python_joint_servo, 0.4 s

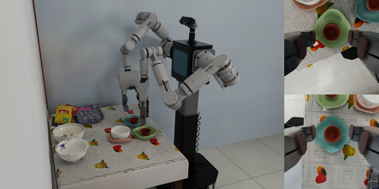R joints 37 110 104 71 -151 -50 92, 435 -16 117, -2 38 -92, 100 4 -1, 101. L joints -141 -98 142 -106 -53 135 -54, 423 178 119, -2 1 -100, -53 -85 0, 102. Camera 993 1673 881, -32 -88 -34, -94 35 0
right.servo_j([0.650, 1.923, 1.809, 1.234, -2.632, -0.867, 1.602])
right.gripper.move(0.101)
left.servo_j([-2.462, -1.706, 2.472, -1.847, -0.920, 2.356, -0.945])
left.gripper.move(0.102)

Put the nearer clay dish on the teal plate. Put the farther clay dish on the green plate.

finish()
